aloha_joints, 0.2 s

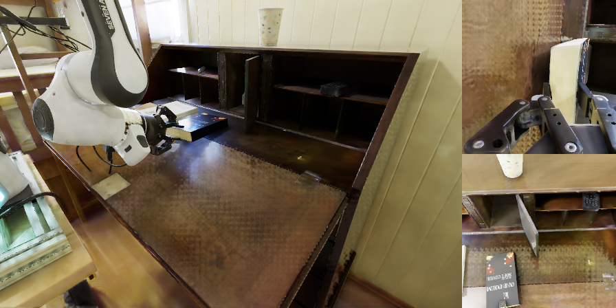R joints -17 15 -18 -161 131 112 -83, 424 -121 22, 89 20 -41, 40 9 91, 34. Camera 71 -670 285, 64 60 -47, 68 -73 -1
[-0.298, 0.267, -0.314, -2.809, 2.281, 1.955, -1.453, 0.39]

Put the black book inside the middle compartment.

[-0.288, 0.083, -0.320, -2.862, 2.245, 2.043, -1.388, 0.00]
